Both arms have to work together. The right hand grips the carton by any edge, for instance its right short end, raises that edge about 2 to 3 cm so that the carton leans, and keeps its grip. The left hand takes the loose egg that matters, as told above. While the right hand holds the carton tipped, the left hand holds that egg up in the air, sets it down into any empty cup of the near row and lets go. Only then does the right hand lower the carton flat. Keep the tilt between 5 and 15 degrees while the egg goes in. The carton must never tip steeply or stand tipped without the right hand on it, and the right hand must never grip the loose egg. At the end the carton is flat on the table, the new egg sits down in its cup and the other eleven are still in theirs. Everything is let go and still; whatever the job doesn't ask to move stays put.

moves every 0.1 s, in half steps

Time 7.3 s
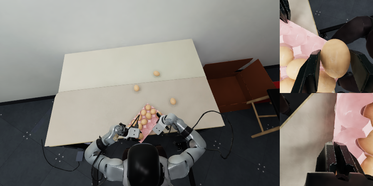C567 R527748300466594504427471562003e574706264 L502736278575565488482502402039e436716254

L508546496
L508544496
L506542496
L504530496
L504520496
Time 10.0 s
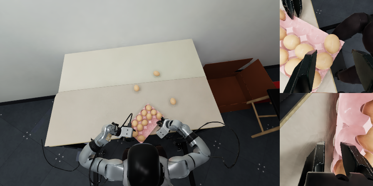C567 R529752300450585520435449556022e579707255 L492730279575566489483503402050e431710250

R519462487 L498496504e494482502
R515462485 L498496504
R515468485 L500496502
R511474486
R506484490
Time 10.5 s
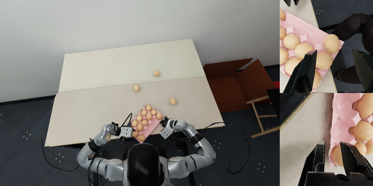C567 R533745299449584520436448556022e582702252 L492729279575565488483502402050e430709249

R506488490
R508488490
R508488490
R508488490
R509488488
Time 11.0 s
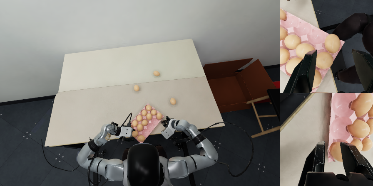C567 R534742298449584520436448556022e583699252 L492729279575565489483503401050e430708249

R506492490
R502496492
R502500494
R502502494
R502502494
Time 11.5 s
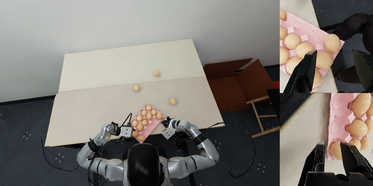C567 R535741298449584520436447556022e584698251 L492729279575565489483503401050e430708249

R502502494
R502502494
R502502496
hold
hold
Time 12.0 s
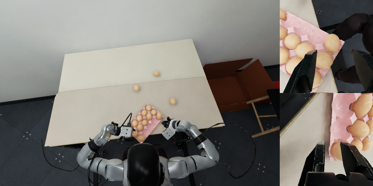C567 R535741297449584519435448556022e584698251 L492729279575565489483503401050e430708249

hold
hold
hold
hold
hold
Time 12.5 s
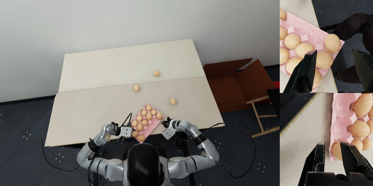C567 R535741297449584519435448556022e584698251 L492729279575565489483503401050e430708249

hold
hold
hold
hold
hold
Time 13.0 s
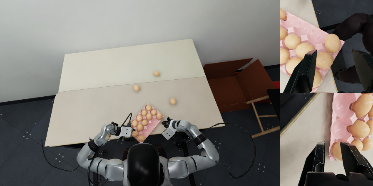C567 R535741297449584519435448556022e584698251 L492729279575565489483503401050e430708249

done
